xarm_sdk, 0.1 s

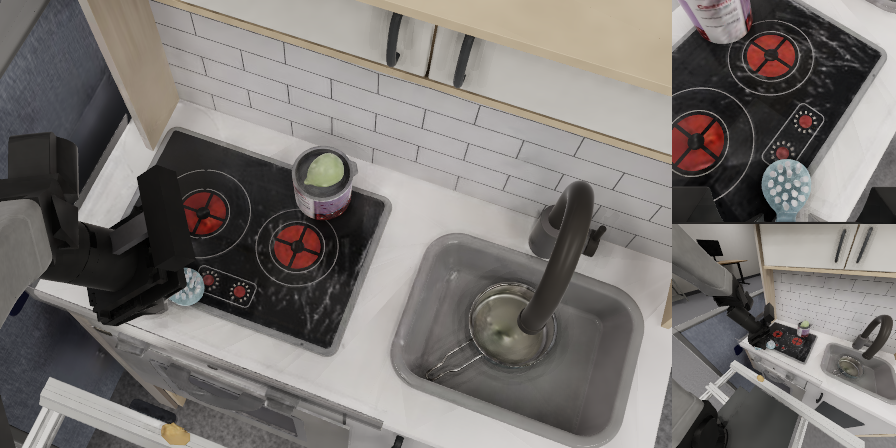R 299 88 18, 32 -46 -83, -81 -59 2, 36. Camera 109 -189 842, 37 14 -92, 35 -94 0
arm.set_servo_cartesian([298.9, 88.5, 17.9, 178.8, -34.4, -53.2])
arm.set_gripper_position(415)

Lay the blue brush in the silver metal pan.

arm.set_servo_cartesian([299.1, 88.6, 16.9, 178.8, -34.4, -53.2])
arm.set_gripper_position(334)
